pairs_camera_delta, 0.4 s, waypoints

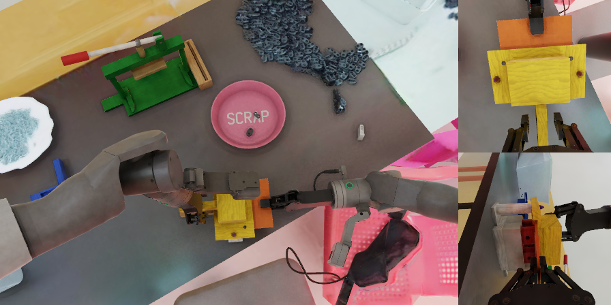R 70 105 798, -99 10 1, -4 -32 -95, 3. L -52 102 770, 23 30 93, 8 94 -32, 35. Camera 855, -6 -32 -95

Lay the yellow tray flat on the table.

R: position x=+0 y=-1 z=+0 rotation rx=+0.2 ry=+0.1 rz=+0.0 grip=-3 | L: position x=+2 y=+3 z=+11 rotation rx=+0.1 ry=+0.1 rz=+0.1 grip=+1
